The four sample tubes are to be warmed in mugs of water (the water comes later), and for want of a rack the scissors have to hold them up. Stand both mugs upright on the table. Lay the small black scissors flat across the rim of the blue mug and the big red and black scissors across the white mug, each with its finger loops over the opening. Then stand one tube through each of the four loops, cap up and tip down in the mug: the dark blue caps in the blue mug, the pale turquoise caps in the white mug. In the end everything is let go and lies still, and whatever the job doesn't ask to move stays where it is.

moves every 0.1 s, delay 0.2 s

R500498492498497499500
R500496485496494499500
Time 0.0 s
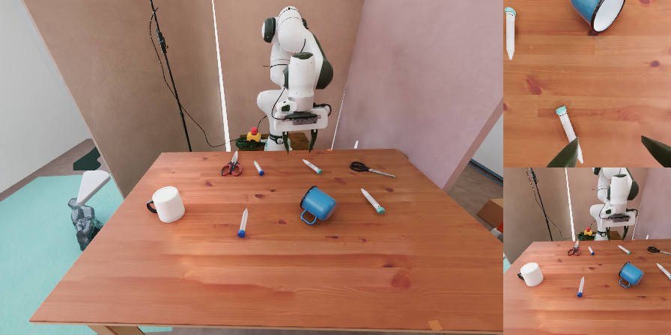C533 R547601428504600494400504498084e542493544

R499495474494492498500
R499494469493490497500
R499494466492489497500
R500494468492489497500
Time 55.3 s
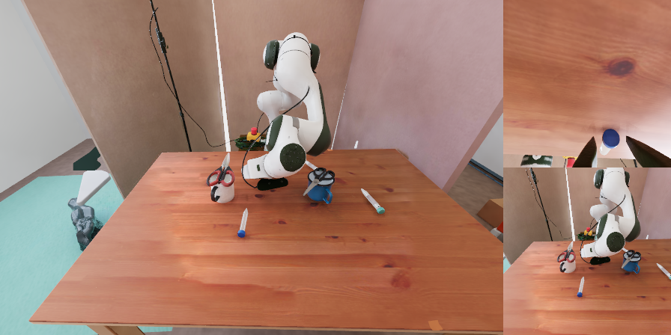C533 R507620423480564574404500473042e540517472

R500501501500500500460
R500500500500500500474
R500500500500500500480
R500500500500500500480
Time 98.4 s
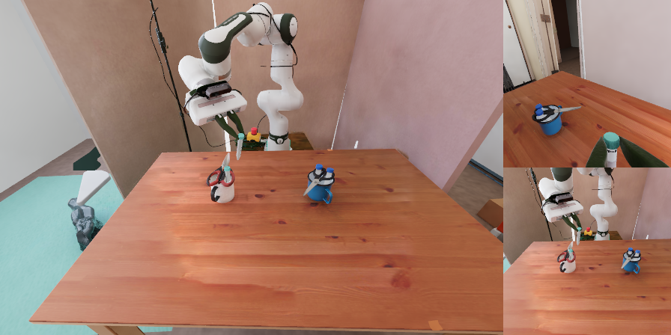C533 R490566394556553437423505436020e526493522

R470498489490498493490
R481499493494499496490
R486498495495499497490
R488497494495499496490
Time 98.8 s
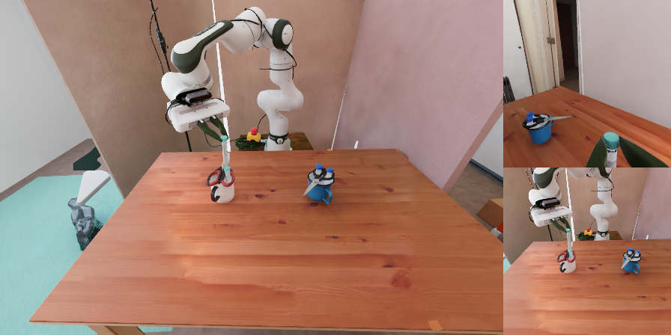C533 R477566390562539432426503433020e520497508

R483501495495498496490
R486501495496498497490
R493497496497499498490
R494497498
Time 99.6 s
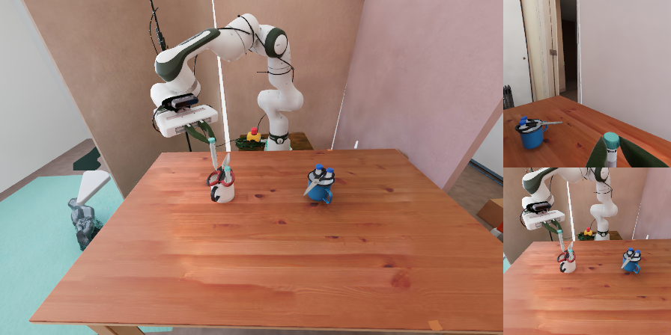C533 R469566387566528430427501431020e515503498

R495498498
R497498499
R500498499
R501498500
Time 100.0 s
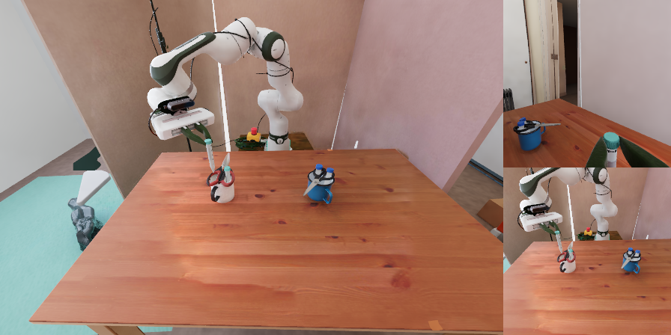C533 R466566386567525430428500431020e512505495

hold
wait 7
R500508500
R500515500
R500524499
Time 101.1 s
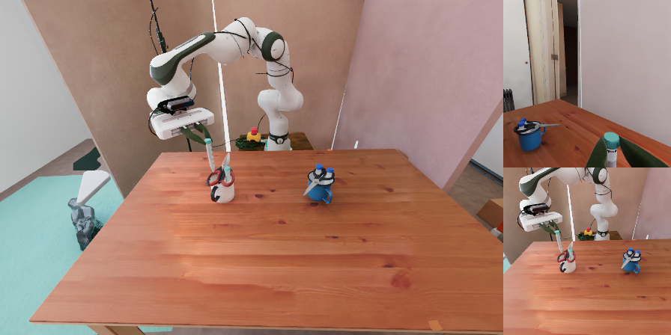C533 R466566386567524430428500431020e512505495

R499527498
R499529499
R499528499
R499517499
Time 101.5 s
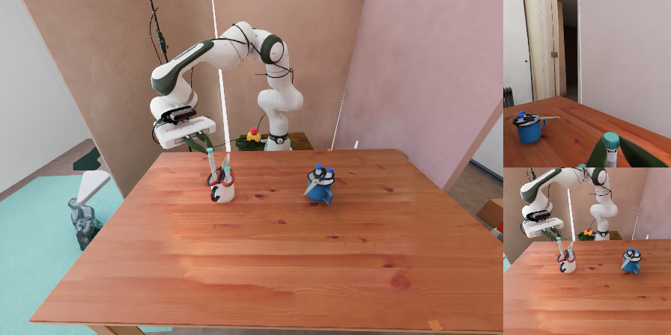C533 R466577386567524430428501431020e510507492

R499514499
R499514500
R499518500
R499515499
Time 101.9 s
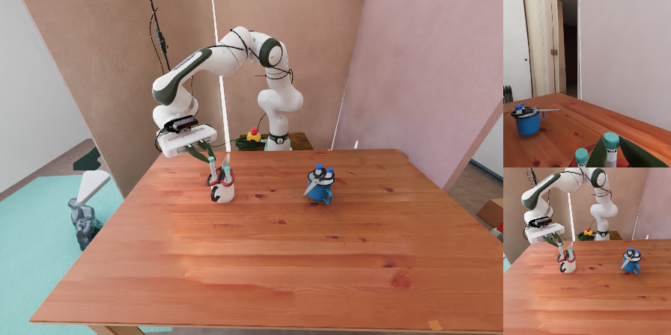C533 R466584387567525430428500431020e509510489

R499507499
R499505499
R499507499
R499510499
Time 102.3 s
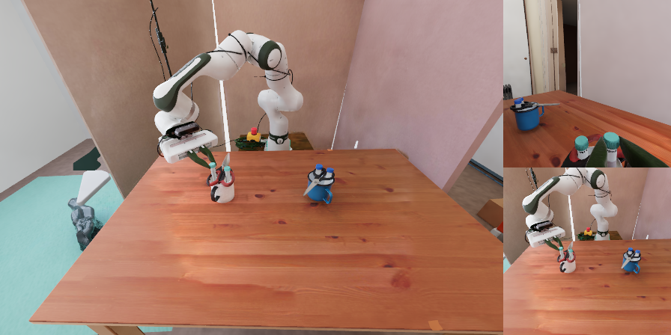C533 R466588387567524430428500431020e508511488

R499509499
R499508499
R499505499
R499503499
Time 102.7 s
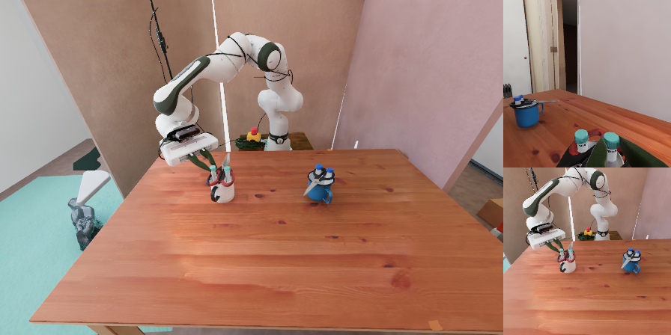C533 R466591387567524430428500431020e507512487

hold
hold
hold
hold
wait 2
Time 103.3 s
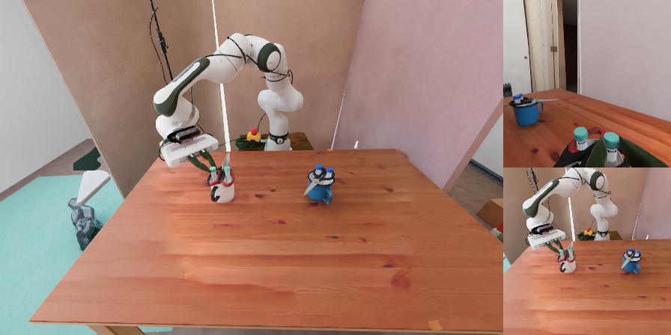C533 R466592386567524430428500431020e507513486

hold
R500500500500500500516
R500500500500500500516
R500500500500500500512
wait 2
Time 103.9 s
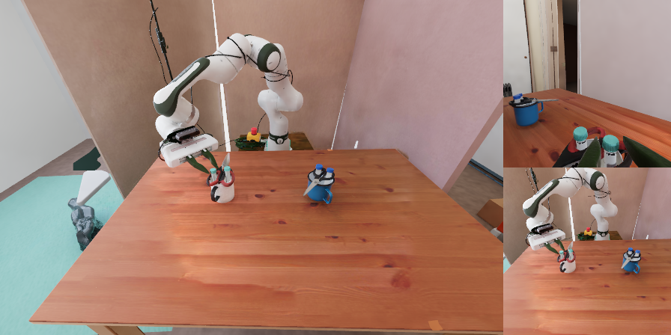C533 R466592386567524430428500431034e507513486

hold
hold
R498495503
R495489505
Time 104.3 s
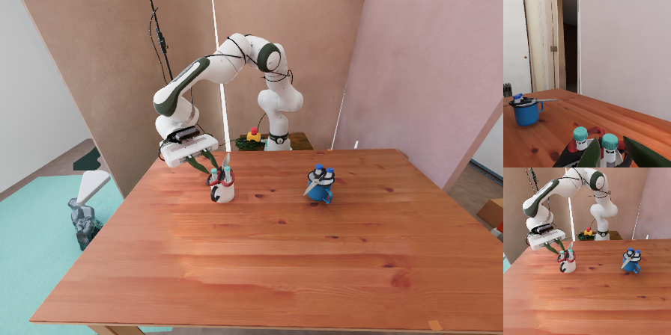C533 R466592386567524430428500431035e507513487

R492477509500500499510
R492470512500500499510
R492463511500500500531
R494461510501500500527
R495466507501500500527
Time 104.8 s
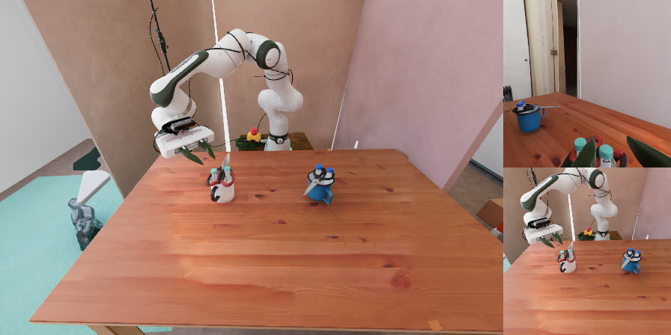C533 R462582390567523430428500431050e507510490

R496475506501500500515
R499490504501500500507
R501498502
hold
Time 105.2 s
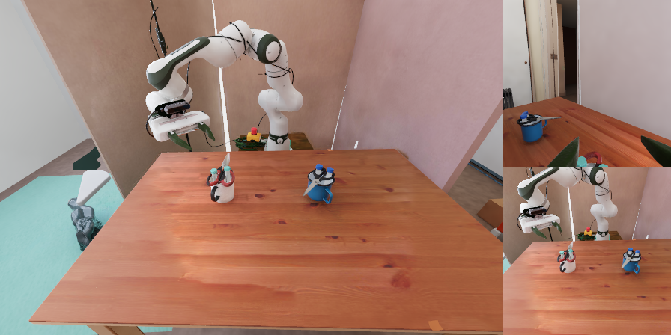C533 R460569392567524430427500431083e509506495

hold
hold
hold
hold
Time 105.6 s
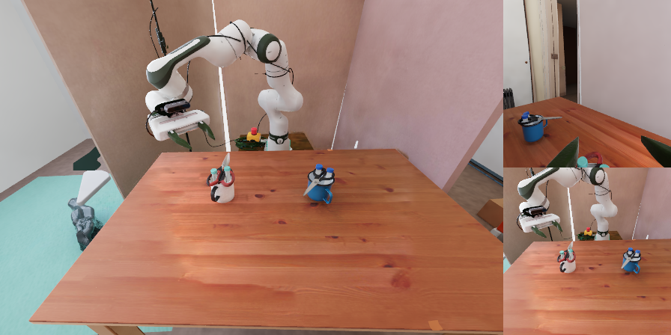C533 R460569392567524430428501431084e509506495

hold
hold
hold
hold
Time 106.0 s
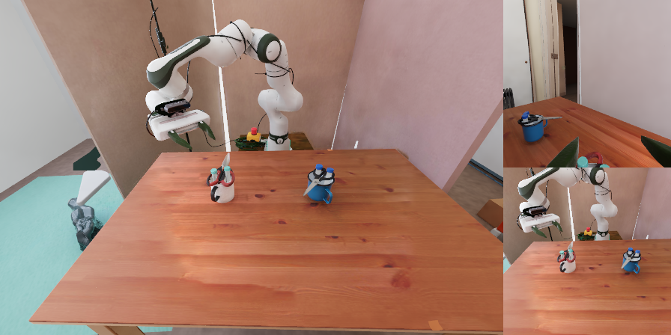C533 R460569392567524430428501431084e509506496

hold
hold
hold
hold
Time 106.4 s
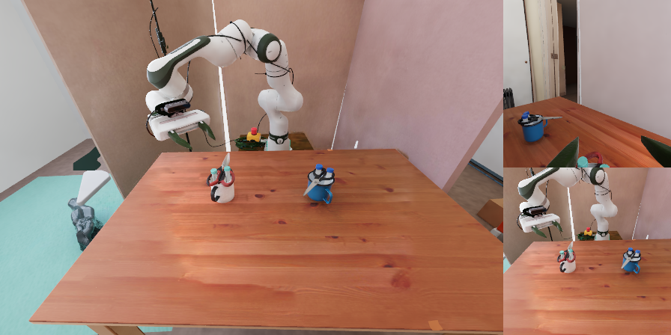C533 R460569392567525430428501431084e509506496

hold
hold
hold
hold
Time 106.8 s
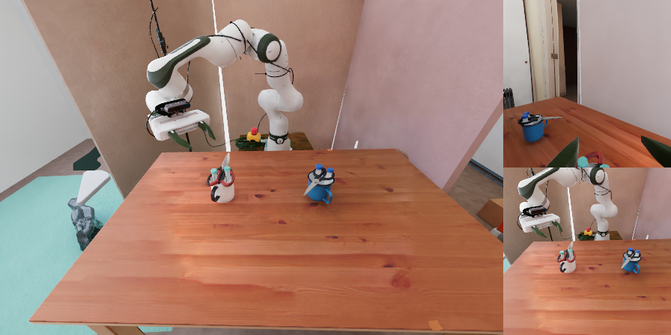C533 R460569392567525430428501431084e509506496

done
